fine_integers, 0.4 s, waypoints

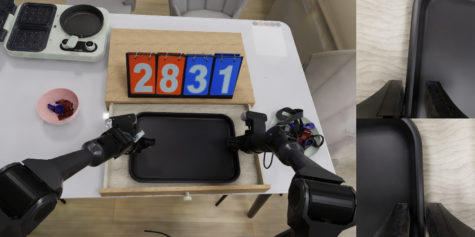R 338 -302 38, 38 18 -91, -5 -98 -21, 14. L 341 34 35, 37 -17 -91, -1 -98 17, 17. Camera -9 -8 869, 47 -11 -88, -6 -99 10
33751,-30170,3783,-28834,1341,-5563,1450,34068,3355,3518,29151,316,5579,1748

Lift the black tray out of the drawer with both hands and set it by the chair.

33455,-27099,10037,-28729,1180,-5745,0,33539,6435,9445,29092,355,5594,0
